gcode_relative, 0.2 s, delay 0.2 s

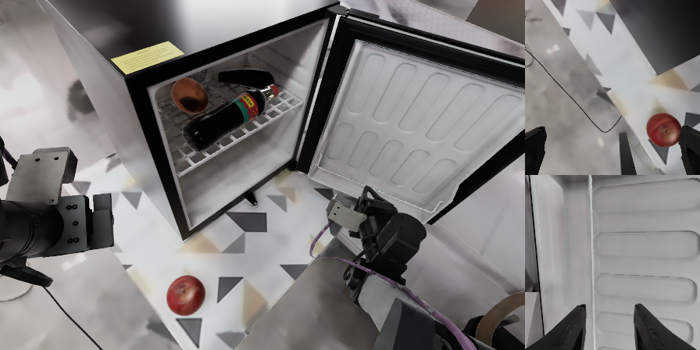R 340 -348 176, 93 -30 -22, 19 -14 97, 31. L 272 202 319, 49 3 -87, 2 -100 -2, 90. Camera 53 -3 697, 58 -18 -80, -18 -98 8

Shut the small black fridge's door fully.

T1 G91 G1 X6.6 Y-15.8 Z-5.5 A0.4 B0.0 C-2.4 S30.5
